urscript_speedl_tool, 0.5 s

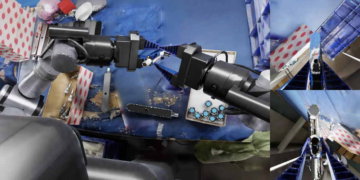R -80 512 217, -78 26 57, -30 65 -70, 52. L -77 537 240, 87 49 9, 30 -65 70, 29. Camera 707, -28 93 22, 96 29 0

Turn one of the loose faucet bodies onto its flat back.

speedl(in_tool([-0.001, -0.001, 0.000, 0.00, 0.01, 0.00]), a=5) # right
rq_move(255) # right
speedl(in_tool([0.000, 0.001, 0.000, 0.00, 0.00, 0.00]), a=5) # left
rq_move(255) # left
